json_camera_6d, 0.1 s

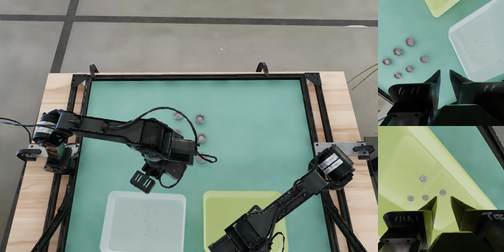R 151 340 915, 3 39 92, -73 63 -24, 28. L -86 125 877, 1 43 90, -52 77 -36, 18. Camera 1017, -1 -41 -91
{"right": {"position": [0.151, 0.340, 0.915], "rotation": [0.679, 0.670, -0.301, -0.734, 0.634, -0.243], "gripper": 0.028}, "left": {"position": [-0.086, 0.125, 0.877], "rotation": [0.852, 0.468, -0.235, -0.523, 0.774, -0.356], "gripper": 0.018}}

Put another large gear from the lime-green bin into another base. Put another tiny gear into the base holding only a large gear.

{"right": {"position": [0.153, 0.343, 0.916], "rotation": [0.674, 0.673, -0.305, -0.738, 0.633, -0.235], "gripper": 0.028}, "left": {"position": [-0.086, 0.125, 0.877], "rotation": [0.852, 0.468, -0.235, -0.523, 0.774, -0.356], "gripper": 0.018}}
